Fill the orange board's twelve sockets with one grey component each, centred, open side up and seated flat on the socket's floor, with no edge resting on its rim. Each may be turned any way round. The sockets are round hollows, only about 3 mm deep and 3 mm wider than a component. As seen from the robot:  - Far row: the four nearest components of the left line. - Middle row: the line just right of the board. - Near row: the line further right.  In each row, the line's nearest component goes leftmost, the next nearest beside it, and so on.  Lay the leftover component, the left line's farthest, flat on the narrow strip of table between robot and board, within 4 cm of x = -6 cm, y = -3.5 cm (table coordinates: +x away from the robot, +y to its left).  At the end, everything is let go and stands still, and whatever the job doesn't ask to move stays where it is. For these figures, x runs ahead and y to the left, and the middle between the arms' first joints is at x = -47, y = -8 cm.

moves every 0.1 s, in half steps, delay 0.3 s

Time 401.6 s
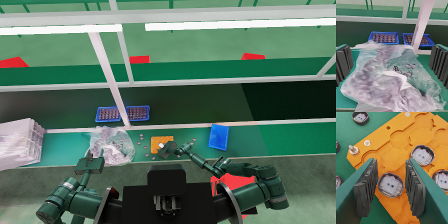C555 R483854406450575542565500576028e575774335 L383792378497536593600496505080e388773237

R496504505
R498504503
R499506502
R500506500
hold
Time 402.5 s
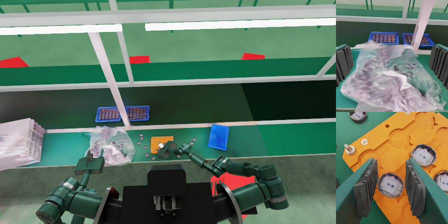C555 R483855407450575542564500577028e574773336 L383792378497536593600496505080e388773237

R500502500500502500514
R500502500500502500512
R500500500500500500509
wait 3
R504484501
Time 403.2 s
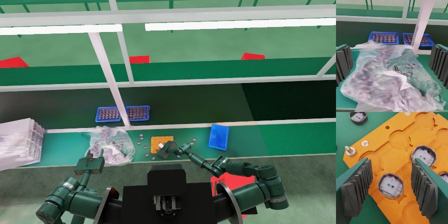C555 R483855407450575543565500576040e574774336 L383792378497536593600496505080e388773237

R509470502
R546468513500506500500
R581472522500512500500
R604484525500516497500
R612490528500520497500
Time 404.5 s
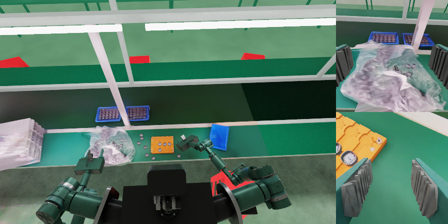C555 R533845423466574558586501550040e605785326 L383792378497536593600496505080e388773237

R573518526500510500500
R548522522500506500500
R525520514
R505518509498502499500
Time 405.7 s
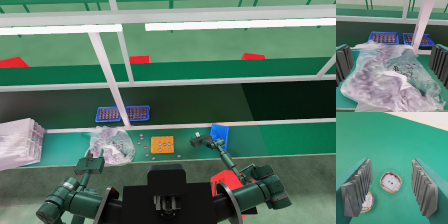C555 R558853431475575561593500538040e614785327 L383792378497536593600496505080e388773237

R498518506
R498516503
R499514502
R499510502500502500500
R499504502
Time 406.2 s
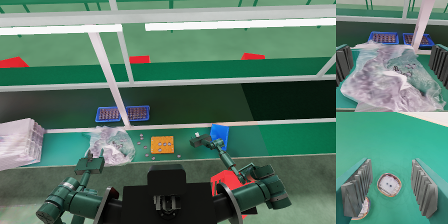C555 R558857433476575561593499537040e613785328 L383792378497536593600496505080e388773237

hold
hold
hold
R500500500500500500460
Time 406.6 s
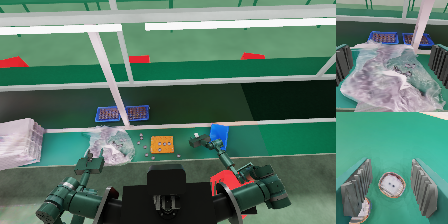C555 R557859432476575561593500537040e612785328 L383792378497536593600496505080e388773237

R500500500500500500460
R500500500500500500470
R500500500500500500473
R500500500500500500473
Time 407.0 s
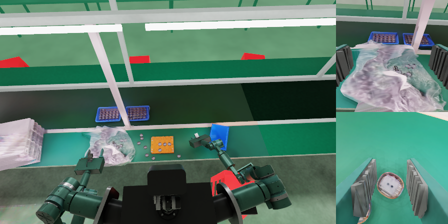C555 R557859432476575561593499537028e612785328 L383792378497536593600496505080e388773237

R500500500500500500473
R500482500
R498466499
R475448486500494500490
R454434472500488500490
R426448458500482500490
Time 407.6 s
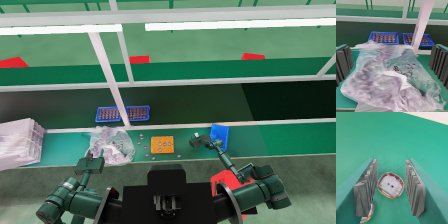C555 R555854433475575562593500537028e612785328 L383792378497536593600496505080e388773237

R406470448500478500490
R399482444502478501490
R396490445502476501490
R396498445502476501490
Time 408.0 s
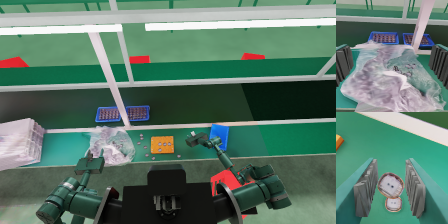C555 R541843425468575558588500548028e610785327 L383792378497536593600496505080e388773237

R395502446502478501490
R401514454500480500490
R407522461502482501490
R433526479502490501490
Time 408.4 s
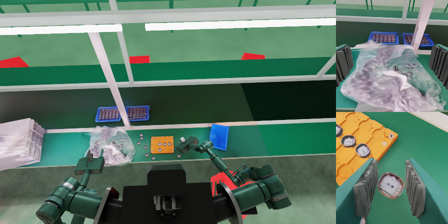C555 R519844412458574552578500563028e602786325 L383792378497536593600496505080e388773237

R458532493500494500490
R477526500
R489518504
R495512504
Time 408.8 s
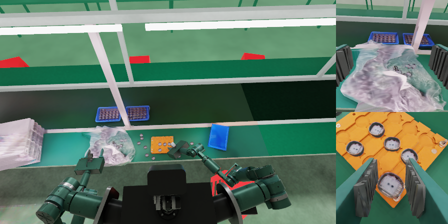C555 R504850407453574548572500570028e594784325 L383792378497536593600496505080e388773237

R496506502
hold
hold
hold
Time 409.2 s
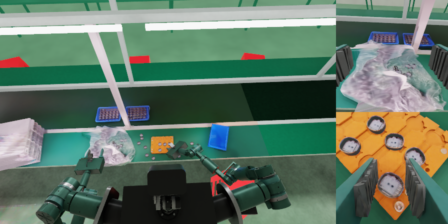C555 R503853408454574548572499570028e592783327 L383792378497536593600496505080e388773237

hold
R500506500
R498510499
R498510499498500499490
R499508502
R499506502
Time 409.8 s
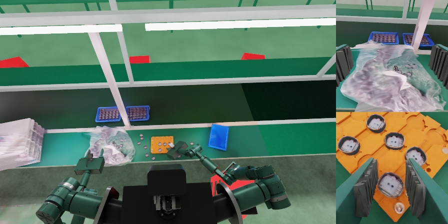C555 R503854408454574548572499570028e592783327 L383792378497536593600496505080e388773237

R500504500498502499490
hold
hold
hold
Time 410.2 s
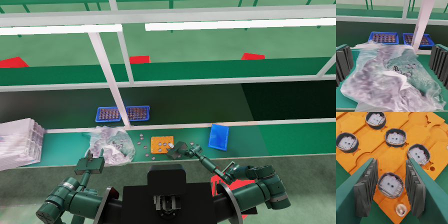C555 R503855408454575548572500570028e591783328 L383792378497536593600496505080e388773237

hold
R500500500500500500514
R500500500500500500512
R500500500500500500509
hold
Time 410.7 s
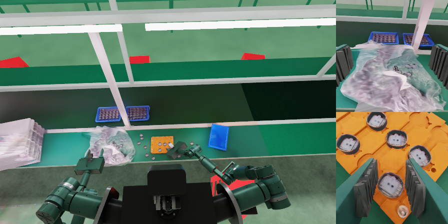C555 R503855408454575548572500570031e590783328 L383792378497536593600496505080e388773237

hold
hold
R502484501
R504466501
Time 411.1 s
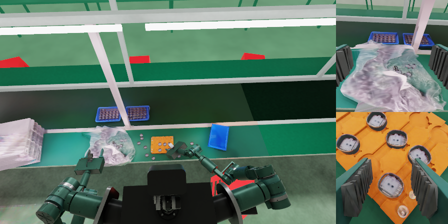C555 R503855408454575548572500570040e591783327 L383792378497536593600496505080e388773237

R539454508500506500500
R571448517500512500500
R599468519500518500500
R614484522500522500500
R619498526501522498500
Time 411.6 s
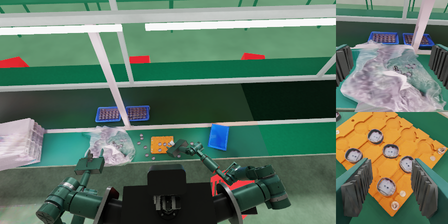C555 R509844410455574550575500567040e596784326 L383792378497536593600496505080e388773237

R619504526501522498500
R610514527500520500500
R605522531500518500500
R570532524500512500500
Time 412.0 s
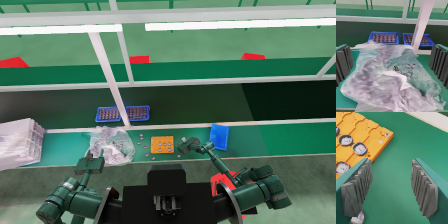C555 R534842416465574558585499553040e608787322 L383792378497536593600496505080e388773237

R538538522500506500500
R516530515
R501520511
R497512508500502500500
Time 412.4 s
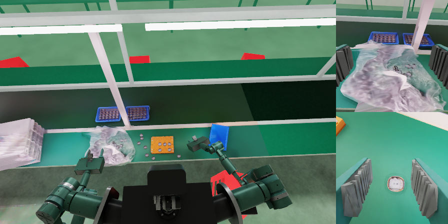C555 R550850421471574560590500544040e616787321 L383792378497536593600496505080e388773237

R498506503
hold
hold
hold
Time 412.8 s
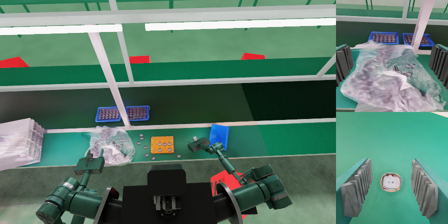C555 R551853422471575560590500543040e615787321 L383792378497536593600496505080e388773237

hold
R499510504
R498518506
R499518504
R498516503
R499514502
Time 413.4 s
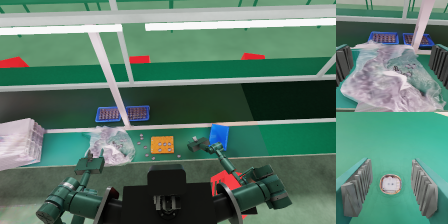C555 R551855423472575560590500543040e614787322 L383792378497536593600496505080e388773237

R500510500498500499500
R500506500
hold
hold
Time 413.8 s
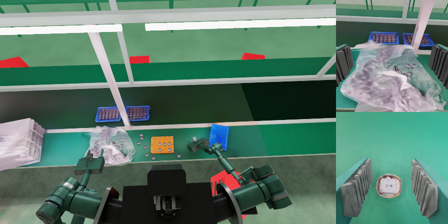C555 R551858424472575560590500543040e614787323 L383792378497536593600496505080e388773237

hold
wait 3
R500500500500500500460
R500500500500500500460
R500500500500500500470
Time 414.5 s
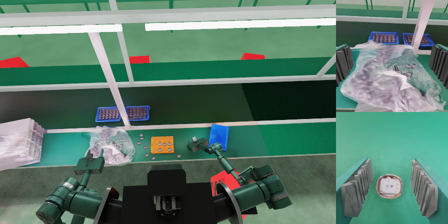C555 R551858424472575560590500543040e613787323 L383792378497536593600496505080e388773237

R500500500500500500474
R500500500500500500474
R500500500500500500474
R498484499
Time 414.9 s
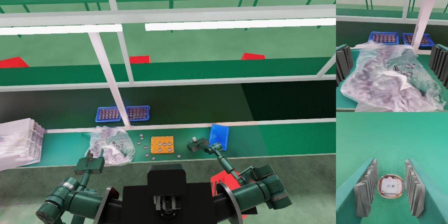C555 R551858424472575560590500543028e613787323 L383792378497536593600496505080e388773237

R494466498
R457460487500494500490
R422458477500486500490
R397472466500480500490
R387482466502476501490
R381490464502474501490
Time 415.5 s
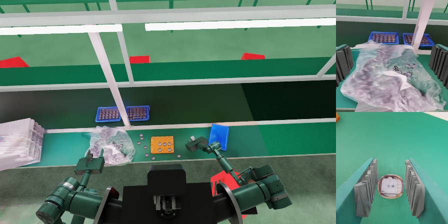C555 R542851421469576558588500547028e610787323 L383792378497536593600496505080e388773237

R383494465502474501490
R384498466499476502490
R386502468499478502490
R406504475502484501490
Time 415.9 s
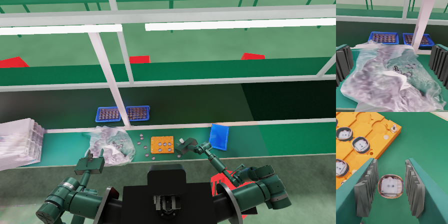C555 R517848413458575552577499564028e600785326 L383792378497536593600496505080e388773237

R428506482502490501490
R455508490
R474506498
R486508499
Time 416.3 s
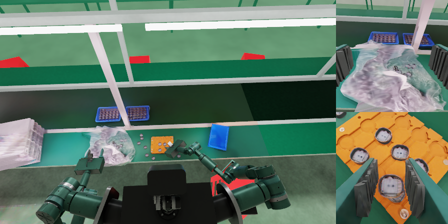C555 R497850407451575546569500573028e589782329 L383792378497536593600496505080e388773237

R490508503
R495508504
R496508502
R499504502
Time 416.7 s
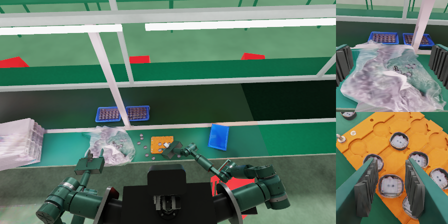C555 R493852407451575545568500573028e585780330 L383792378497536593600496505080e388773237

hold
hold
hold
hold
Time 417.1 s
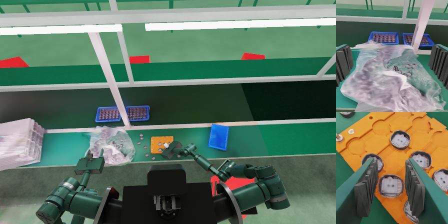C555 R492853407451574545568500573028e584780331 L383792378497536593600496505080e388773237

R502506501
R502510504498502499490
R503510502
R498506499
R498506499
R500506500498500499490
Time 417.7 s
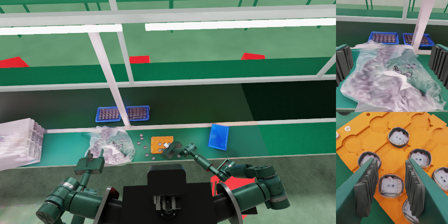C555 R493854407452575545568500573028e583779331 L383792378497536593600496505080e388773237

hold
hold
hold
hold
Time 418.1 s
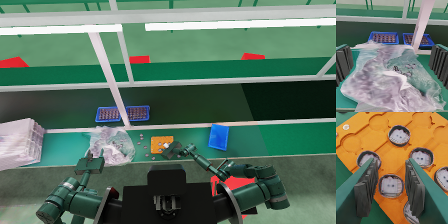C555 R493855407452575545569500573028e583779332 L383792378497536593600496505080e388773237

R500500500500500500514 L518504503500500500460
R500500500500500500511 L534506509500500500460
R500500500500500500507 L565518515494504501464
L589532519490510503476e517522533
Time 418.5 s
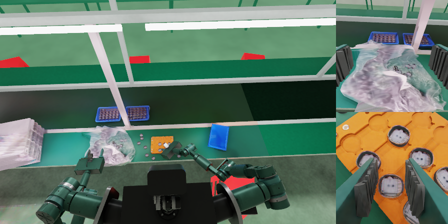C555 R493855407452575545569500573030e583779332 L384793378497536593600496505071e389774238

R500478500 L600542521485514503487e499528544
R500458500 L601550523482516507495
R507426498 L604552525481516505500
R512398497502498501500 L604556522479518504500e492536579
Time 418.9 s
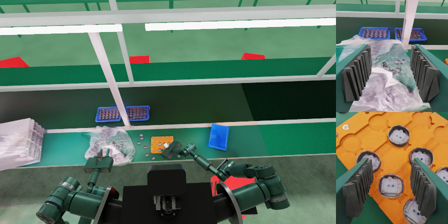C555 R492853407452575545568500573039e583779331 L401800382502543590600498499038e394778245

R540398491503496502500e559514502 L604556522479520504500e483536588
R564406486505496504500 L598558523478520506500
R587428482505496504500 L597560525478518506500
R607450476503496502500 L600562524479518507500
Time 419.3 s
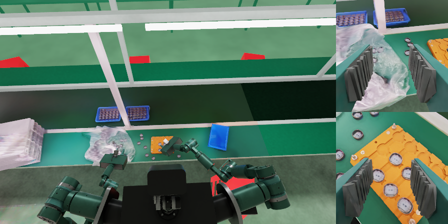C555 R495832408450573546567500574039e590781330 L424812386512557581599501485036e396785260

R614464474503498502500 L594564525482516504500e515514588
R619476473503498502500 L589562526485514503500e510510586
R618488472503496502500 L566558523490510503500
R615498475 L544552521494506501500
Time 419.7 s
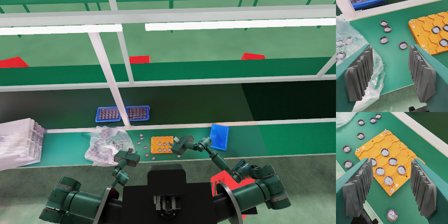C555 R515818403446570547565500576039e612784329 L447826391520570569596500472036e400789277

R596508478502498501500 L525538514
R579514483 L511526511499498502500e492500524
R547520491 L505514506e484500521
R521522496
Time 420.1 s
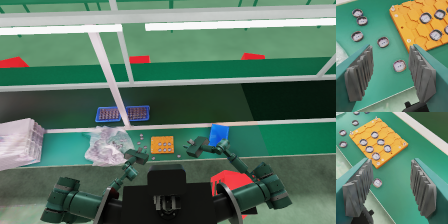C555 R539818398444569547564500577039e636782324 L456838395522574563594500467036e402790288

R507512498
R501504498
hold
hold
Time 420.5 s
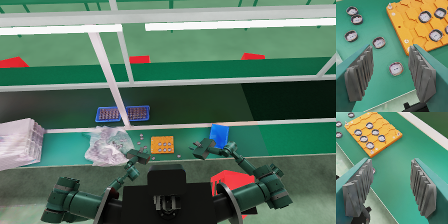C555 R546821396444568547564500577039e645779321 L458840396521574563595500468036e401790291

L503512500500502500500
L504526498500504500500
L508536499501522498500
L512544501501540498500
L508540503501534498500
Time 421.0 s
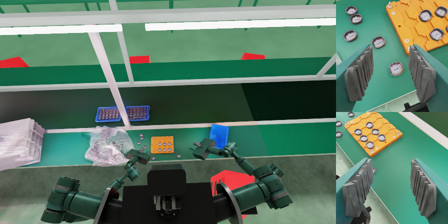C555 R546821396444568547564500577039e645779321 L458842396522574563594501466036e398790292

L505530506501526498500
L505522506500514500500e474494530
L504516508
L502514504
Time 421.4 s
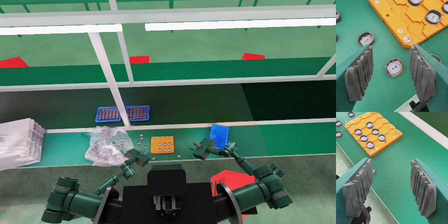C555 R546821396444568547564500577039e645779321 L461850396539573556582500443036e390789298

L503508502
L502504501
hold
hold
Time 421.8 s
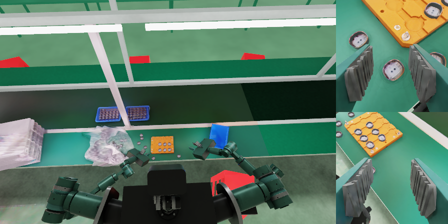C555 R546821396444568547564500577039e645779321 L460854397539574555582500442036e388789301

hold
L503508502
L508514503
L506516502
L502516501
L502512501499500502500
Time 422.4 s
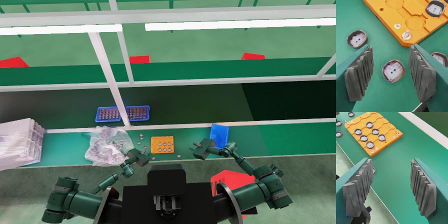C555 R546821396444568547564500577039e645779321 L461855398539574555582500443036e389789301

L502508501
L500504500
hold
hold
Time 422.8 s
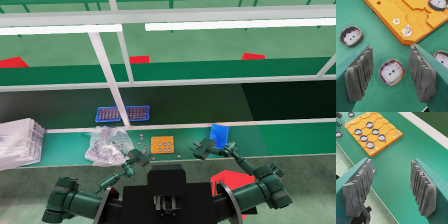C555 R546821396444568547564500577039e645779321 L462858398538574555582500442036e390789302

hold
L501500498499500502464
L500500500499500502464
L502500501500500500473
L500500500500500500473
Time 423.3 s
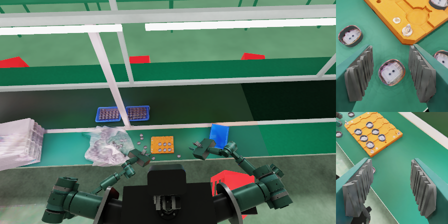C555 R546821396444568547564500577039e645779321 L461858398538575555582500443028e390789302

L500500500500500500473
L502484501
L502468504
L516462535500508500490
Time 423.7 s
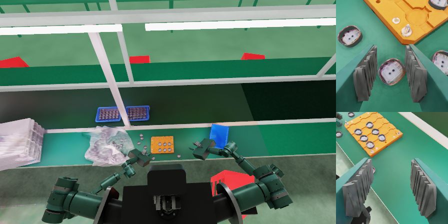C555 R546821396444568547564500577039e645779321 L462858398538574555582500442028e390789303

L530460566500518500490
L543468589500524500490
L549482601500528500490
L545490595501526498490
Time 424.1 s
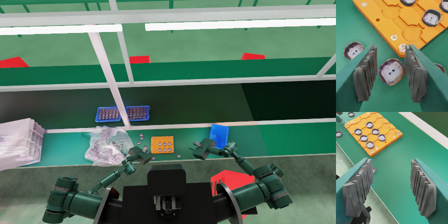C555 R546821396444568547564500577039e645779321 L466850405542574552578500437028e391786312

L540494589501520498490
L531500567500512497490
L525502547
L516508525
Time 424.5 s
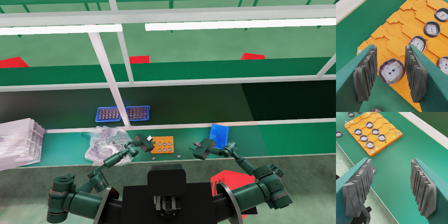C555 R546821396444568547564500577039e645779321 L474850424551575543563501423028e395777335

L510508513
L502508507
L500506503
hold
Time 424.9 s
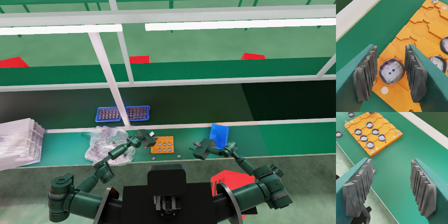C555 R546821396444568547564500577039e645779321 L478852431552574542562500422028e403771343

hold
hold
hold
L499506502
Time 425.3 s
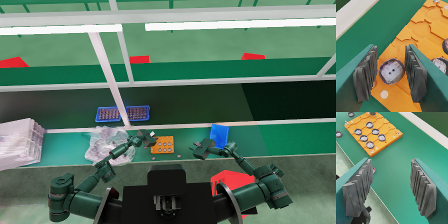C555 R546821396444568547564500577039e645779321 L478852431552574542562500422028e405770344

L498512503
L500512503
L500510500
L501506498
L500506500
hold
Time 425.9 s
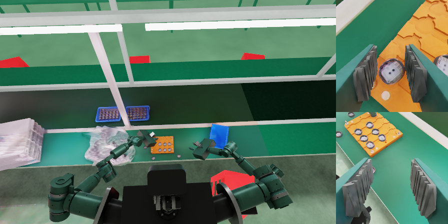C555 R546821396444568547564500577039e645779321 L478855432552574541562500421028e407769344

hold
hold
hold
L500500500500502500514
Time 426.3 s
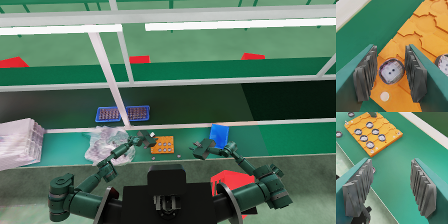C555 R546821396444568547564500577039e645779321 L478855432552574541562500421028e408769344

L500500500500502500510
L500500500500500500506
hold
hold
hold
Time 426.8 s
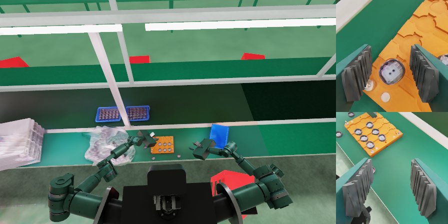C555 R546821396444568547564500577039e645779321 L478855432553574541562500421038e408769344

L497484498
L495470494
L467476474502484501500
L464488472502480501500
